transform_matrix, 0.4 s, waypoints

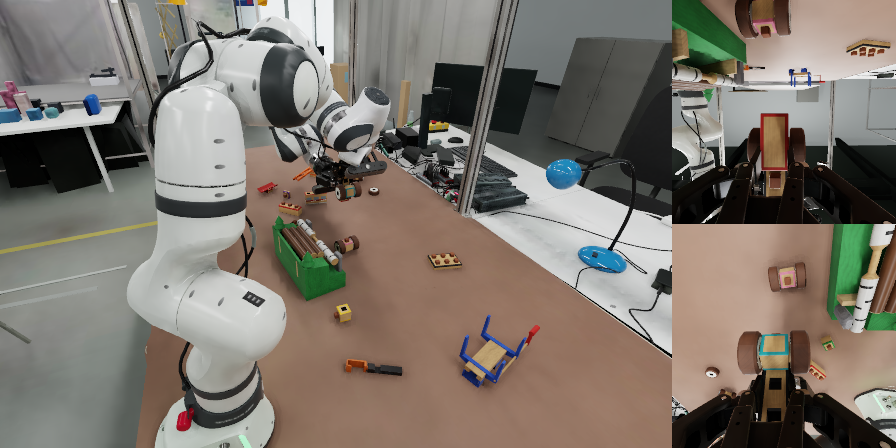R 448 4 250, -1 53 -85, -100 -3 -1, 32. L 447 27 215, 3 -100 -4, 100 3 0, 31. Camera 53 -936 716, 30 79 -53, 93 -36 0
right matrix: 0.031 -0.999 -0.013 0.448 -0.848 -0.033 0.528 0.004 -0.529 -0.006 -0.849 0.250; gripper: 0.032
left matrix: -0.001 1.000 0.031 0.447 0.038 0.031 -0.999 0.027 -0.999 0.001 -0.038 0.215; gripper: 0.031

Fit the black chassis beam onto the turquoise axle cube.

right matrix: 0.028 -0.999 -0.016 0.449 -0.842 -0.033 0.539 0.001 -0.539 -0.001 -0.842 0.248; gripper: 0.000
left matrix: -0.009 0.999 0.031 0.448 0.041 0.031 -0.999 0.025 -0.999 -0.008 -0.041 0.213; gripper: 0.000
